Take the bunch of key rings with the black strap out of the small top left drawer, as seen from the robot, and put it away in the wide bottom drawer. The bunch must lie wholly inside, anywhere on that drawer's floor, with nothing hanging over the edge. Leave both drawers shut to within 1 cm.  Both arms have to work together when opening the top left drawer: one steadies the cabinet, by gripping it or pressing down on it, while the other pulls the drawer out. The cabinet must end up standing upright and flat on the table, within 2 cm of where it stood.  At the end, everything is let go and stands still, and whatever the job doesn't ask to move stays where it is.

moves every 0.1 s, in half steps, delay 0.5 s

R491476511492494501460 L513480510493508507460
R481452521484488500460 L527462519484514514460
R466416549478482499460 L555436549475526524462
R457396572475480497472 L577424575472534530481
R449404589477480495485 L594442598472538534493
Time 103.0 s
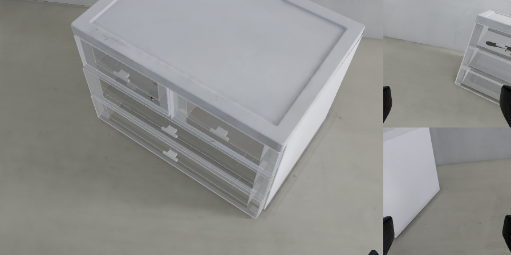C558 R565633289506530595599513489099 L428629306523521595596477481099

R461436568485490494500 L566468570483526522500
R457446574487494492500 L568484574482526519500
R448446592488496489500 L582502584480526519500
R432438612488494487500 L600514602479532523500
R421448620488492487500 L606536599479530521500
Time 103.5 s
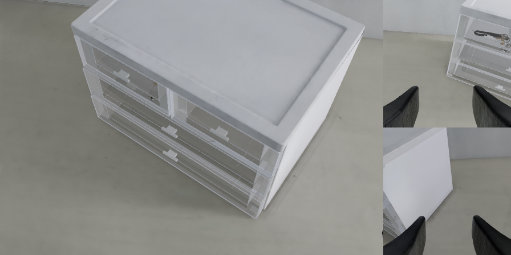C558 R558618299494543590599513500037 L439619317533543584594489469047

R415460620486492488500 L606550595481530521500
R413478621482488486500 L591554575484526516500
R413492623478486487500 L574546557487522512500
R409508621476480489500 L546528530493514507500
R407522617474476489500 L526510513496506503500
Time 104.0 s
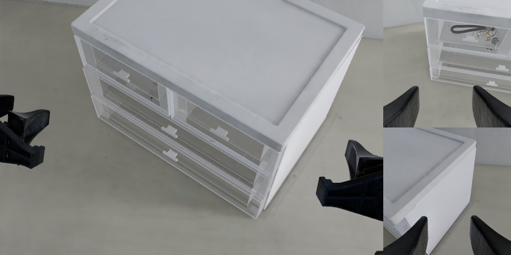C558 R545607318492553585600507505037 L455622335539561569588497453047

R420530597479476493500 L513498504
R438530577483480494500 L508496503
R468518545492488497500 L506496501
R489506524496494499500 L506498501
R501498510 L504498501
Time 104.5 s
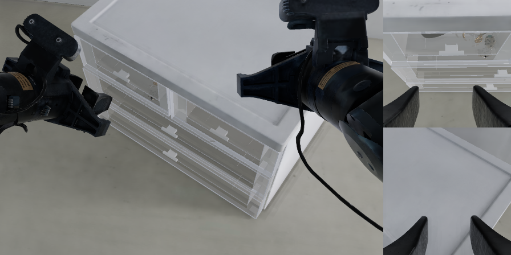C558 R525606344487566574599502516037 L467631346541571557581500442047

R505496507
R505498507
R505498507
R505498505
R503498504
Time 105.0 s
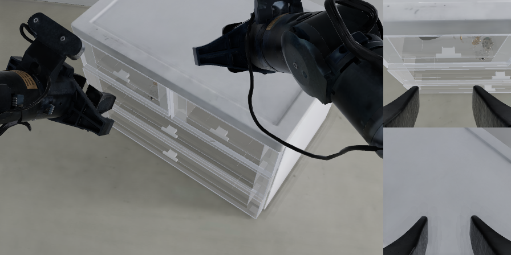C558 R517611353482572567597502525037 L468631346541571557581499442047

hold
hold
hold
hold
R500512500 L507506509
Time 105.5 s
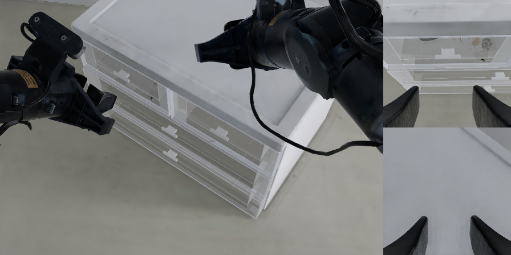C558 R517610354482572567597501525037 L468631346542571557581499442047

R500524500 L514512516
R500540500 L524520529
R500554500 L530522540
R500556500 L528512545
R502556502 L526504541506498497500
R500546502 L518496532506498497500
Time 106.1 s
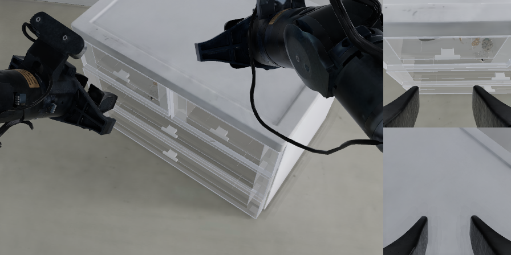C558 R517611354482572567597501525037 L469632347541572556581499441047

R500538502 L513494524
R502534498 L508492515
R505532495 L503492510
R507532493494502497500 L501494508
R507534491494502497500 L501494506
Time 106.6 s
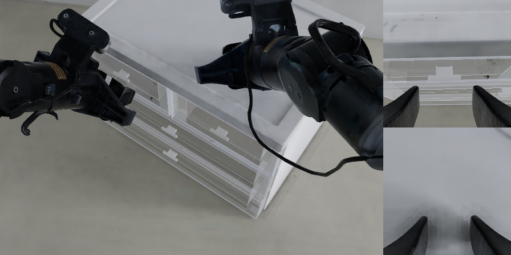C558 R517620354481571567597501525037 L475637353541572555581499441047

R507534491494502497500 L501494506
R507532491493502495500 L501494508
R507532489491502495500 L501494506
R505532489491502495500 L501494506
R505530489491500495500 L501494506
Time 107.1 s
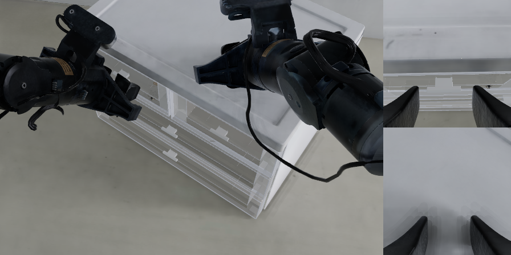C558 R517620355480569570597502526037 L475636354541572556581499441047

R505530489491500495500 L501494506
R505530489491500495500 L501494506
R505530489491500495500 L501496506
R505528489491500495500 L501496504
R505528489491500495500 L501496504
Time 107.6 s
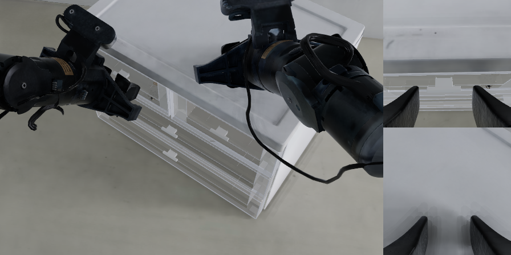C558 R517620355481568571597502525037 L475636354541572556581499441047

R505528489492500497500 L501496504
R505528489492500497500 L500496502502500500472
R505528489491500495500 L500496502502500500472
R504528487489500495500 L502498500500502500485
R504528487489500495500 L502500498498502500492
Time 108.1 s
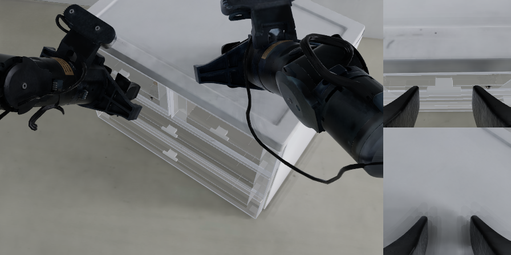C558 R517620355481568571597502525037 L476636355541572556581499442047

R502528488491500495500 L502500498498502500492
R503528490491500495500 L502500498498502500492
R503526490492500497500
R502528488491500495500
R502528488491500495500 L495500491
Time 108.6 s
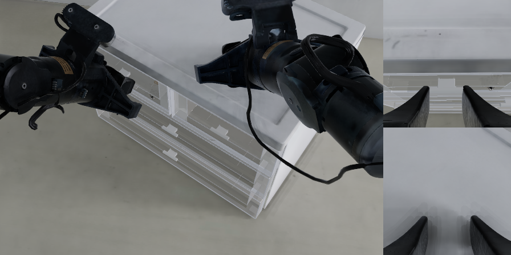C558 R517620356481568571597502525037 L475636355541571557581499442029

R502528488490500497500 L489498481
R502528488491500495500 L474500457
R503528490491500495500 L457500435
R503528490491500495500 L442502415
R502528488491500495500 L437500406
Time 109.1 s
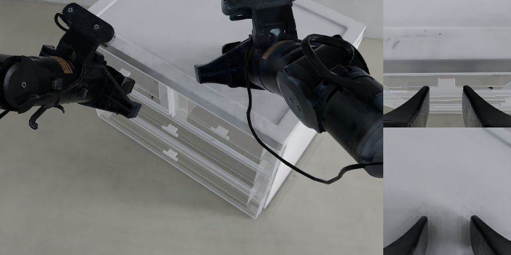C558 R517620356481568571597502525037 L475636355542571557581499442029

R502528488491500495500 L434500402
R502528488491500495500 L434500402
R502528488491500495500 L436500402
R502528488489500495500 L437500404
R502528488489500495500 L446500416
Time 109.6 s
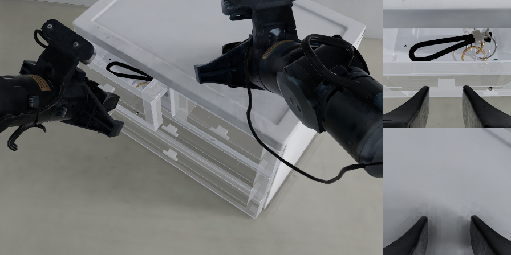C558 R517620356481568571597502525037 L468636344542571557581499442029

R503528490491500495500 L456500429
R503526490492500497500 L474500455
R503526490492500497500 L488500473
R503526490492500497500 L496498486
R503526490492500497500 L499498490
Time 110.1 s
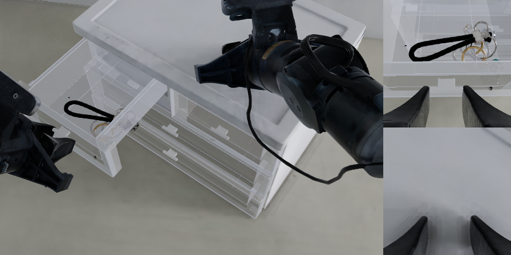C558 R517620356481568571597502525037 L455636326541571557581499442029

R503526490491500495500 L499498490
R503526490491500495500 L499498490
R503526490492500497500 L499500492
R503526490492500497500 L501498494
R503526490492500497500 L501498496
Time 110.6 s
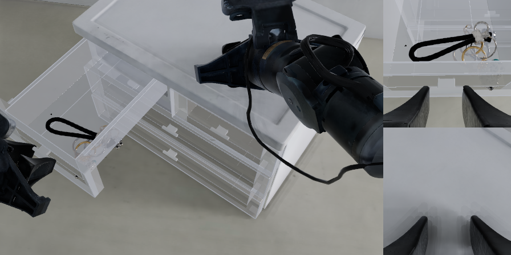C558 R517620356481568571597502525037 L452636322541571557581499442029

R503526490491500495500
R503526490491500495500
R503526490492500497500
R500506488492500497500 L502500500500500500516
R500486488492500497500 L502500500500500500516
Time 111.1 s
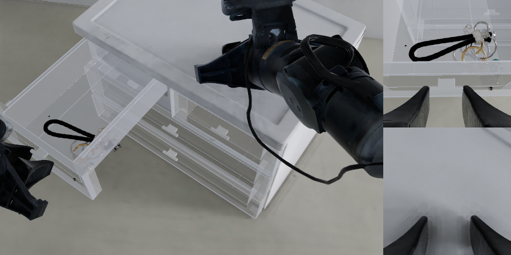C558 R517620356481568571597502525037 L451636321541571557581499442029

R490454483491496495500 L500502500500500500511
R477422479493490495500 L496510501
R432424475496470497500 L486512488
R392430474502450500500 L476510475
R367446471502438502500 L466514458
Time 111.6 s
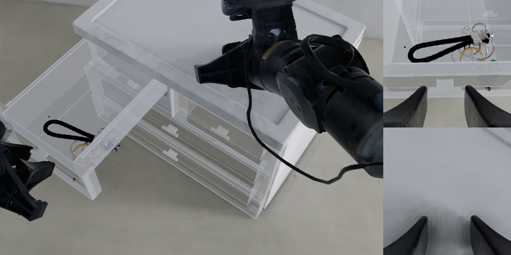C558 R517620355481569570597502524037 L452634320543570558580500440042

R361456470502434502500 L460520445494498501500
R361458468503434504500 L472522455492500501500
R363456468504434503500 L486522472492500501500
R368458465504436503500 L494520487494500501500
R374462460506436501500 L497518490494498501500
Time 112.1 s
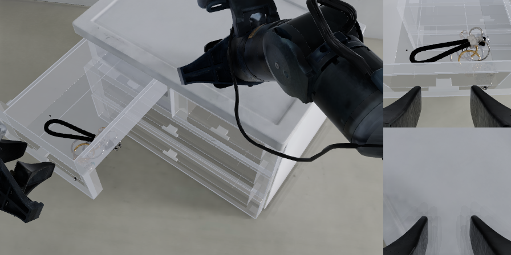C558 R506616348474578556590499543037 L450632318543568559581501441043

R399476453512436498500 L497518490494498501500
R418490444515436494500 L495518493494498501500
R441490451518446496500 L497514494
R452486460520456497500 L497510496
R467472480517474504500 L498506498
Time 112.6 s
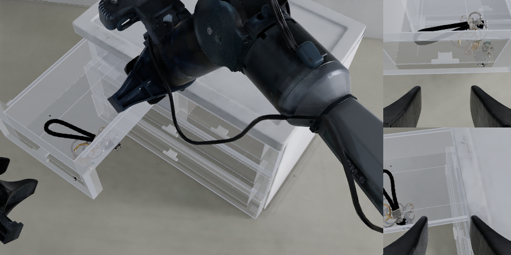C558 R480617340455583534563502578037 L447633314543568559581500441043

R479466493513488506500 L498504498
R484464502511496509500
R486464504509498509500
R489464506509498509500
R489464506509498509500
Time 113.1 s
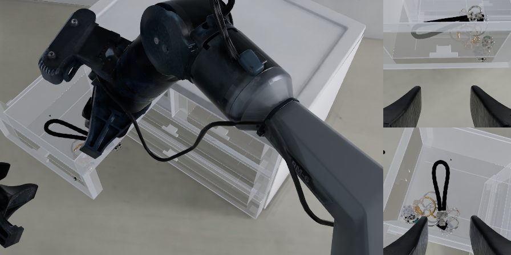C558 R470623330452586520531496595037 L447635313543570558581499441043

R489464508509498509500
R491468507509500509500
R493474505507500507500
R496482503504500503500
R498490500
R500494500
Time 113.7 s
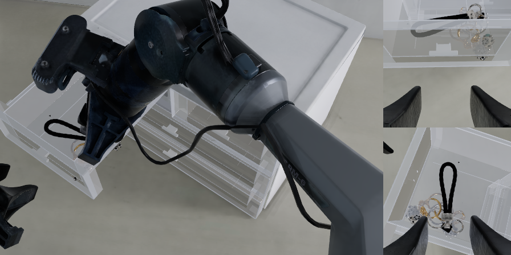C558 R469622329451585520529495595037 L446635313542570558581499441043

hold
hold
hold
hold
hold
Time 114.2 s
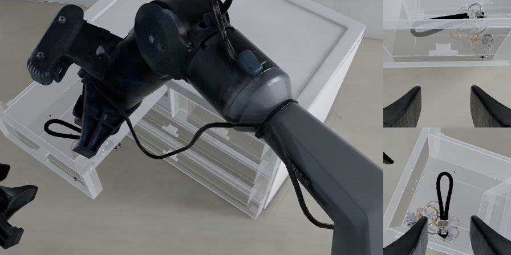C558 R468619330449583522530493595037 L446635313542570557581499441043

R488516504498502498500
R477530507496502497500
R459556513493502493500
R448584519488504489500
R450598517486504488500
R455600514486506486500
R473584510486504488500
R487570506488504489500
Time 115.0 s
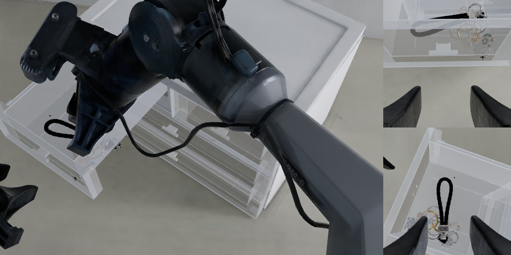C558 R465619331448583523529492595037 L446635313542570557581499441043

R499554504491502491500
R501544504493502491500
R502534502493502493500
R504526499495502495500
R504522499496502497500
